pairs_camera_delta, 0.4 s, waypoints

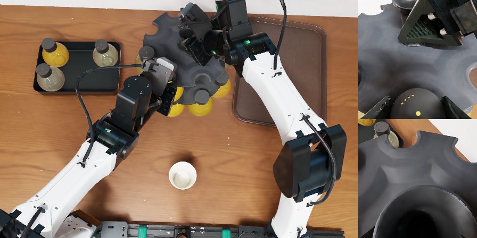R 20 -204 785, -61 -24 75, 60 -76 24, 39. L -26 -103 744, 43 -62 66, 88 46 -14, 42. Camera 905, 2 -33 -94

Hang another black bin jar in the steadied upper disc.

R: position x=+0 y=+0 z=+0 rotation rx=+0.0 ry=+0.0 rz=+0.0 grip=-6 | L: position x=+2 y=-4 z=-1 rotation rx=-0.1 ry=+0.4 rz=+0.5 grip=-5
